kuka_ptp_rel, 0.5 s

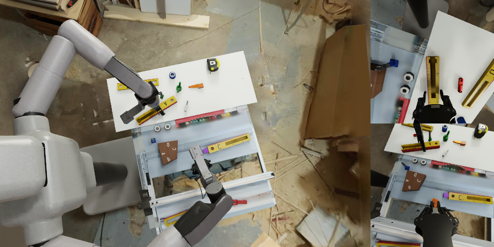R joints 94 26 -112 -57 49 8 68, 521 -65 97, -9 49 -87, 99 17 0, 14. L joints 89 125 -70 -102 16 -20 -68, 400 229 15, 9 3 -100, -33 94 0, 47. Camera 460 -84 1135, 4 18 -98, 97 -23 0

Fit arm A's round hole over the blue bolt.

R: GRIP(0.0)
L: GRIP(0.0)
